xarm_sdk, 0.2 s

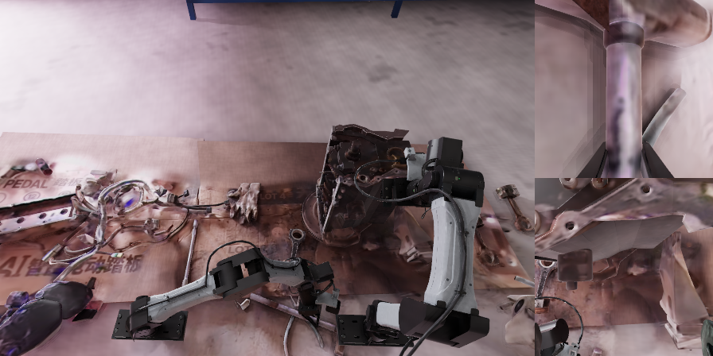R 280 -373 467, 45 1 -89, 1 -100 0, 98. L 45 -183 20, -62 -30 -73, -79 26 56, 19. Camera -131 -46 1134, 57 3 -82, 3 -100 -2
right.set_servo_cartesian([280.0, -372.9, 466.8, -179.9, -26.7, 0.6])
right.set_gripper_position(850)
left.set_servo_cartesian([45.3, -182.6, 20.3, 142.4, -23.3, -91.1])
left.set_gripper_position(166)

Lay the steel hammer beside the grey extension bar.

right.set_servo_cartesian([279.9, -372.8, 466.8, -179.9, -26.7, 0.5])
left.set_servo_cartesian([57.7, -188.3, 78.3, 141.0, -25.9, -90.7])
left.set_gripper_position(0)
